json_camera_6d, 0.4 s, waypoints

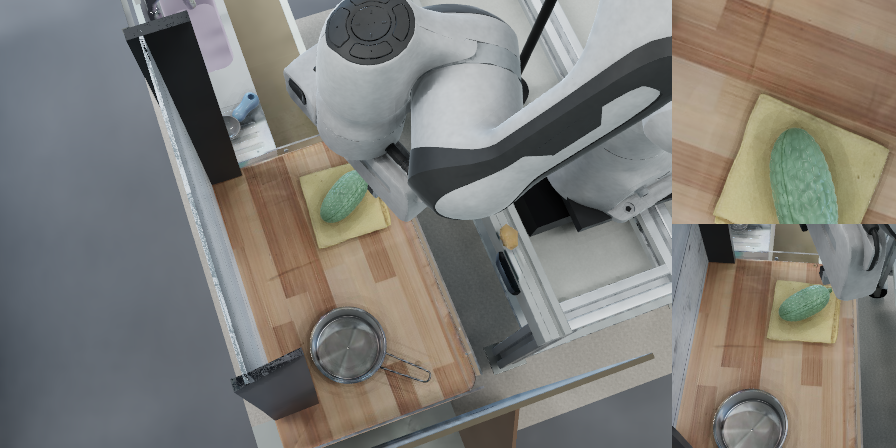R 22 -71 860, -2 30 95, -64 -74 22, 64. Camera 980, 0 -30 -95
{"arm": {"position": [0.022, -0.071, 0.860], "rotation": [-0.769, 0.605, -0.208, -0.639, -0.737, 0.221], "gripper": 0.064}}

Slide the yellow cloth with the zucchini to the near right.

{"arm": {"position": [0.037, -0.076, 0.861], "rotation": [-0.770, 0.609, -0.190, -0.638, -0.734, 0.232], "gripper": 0.064}}
